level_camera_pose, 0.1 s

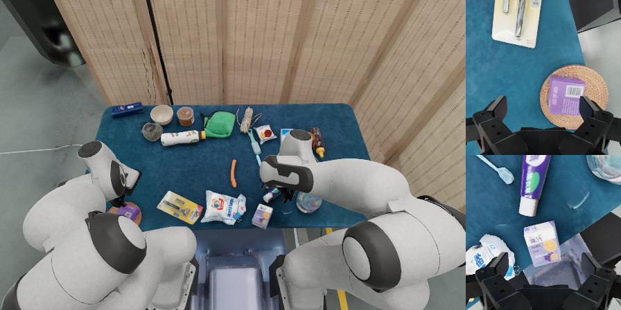R 182 981 414, -12 97 -21, 78 -3 -62, 85. L -389 975 408, 4 100 -1, -28 0 -96, 85. Camera 1128, 2 85 52, 100 -2 0
R546745354488597479578497438085 L403744352504600499472500404085

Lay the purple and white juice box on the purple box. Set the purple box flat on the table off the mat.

R543750352487596476584498445085 L398749350504600498469500405085
